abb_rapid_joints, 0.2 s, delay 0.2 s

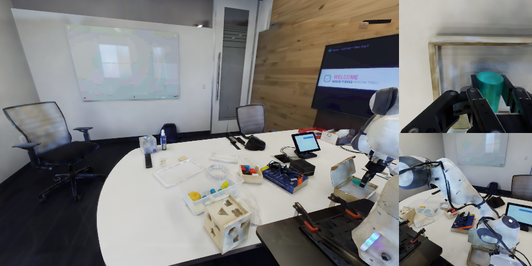R joints -55 65 -7 -82 22 146 -91, 340 -598 47, 9 3 -100, -23 97 1, 31. Camera -149 619 671, 90 -28 -35, -29 -96 2
MoveAbsJ [-55.2,64.7,-7.3,-82.1,21.9,146.2,-91.3], vmax, fine, tool0;
g_MoveTo 31.2;

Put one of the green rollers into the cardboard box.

MoveAbsJ [-55.0,67.7,-7.8,-78.3,21.4,145.9,-90.5], vmax, fine, tool0;
g_MoveTo 0.0;
